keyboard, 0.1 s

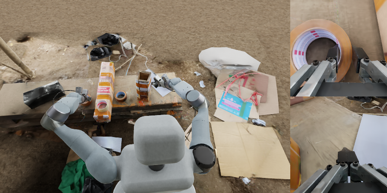R 24 1157 927, -70 55 45, 54 0 84, 0. L -502 1156 759, 2 84 55, 100 0 -4, 21. Camera 1186, -1 83 56, 100 2 0

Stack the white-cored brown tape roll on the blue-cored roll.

L> a1 r8 s2 x21
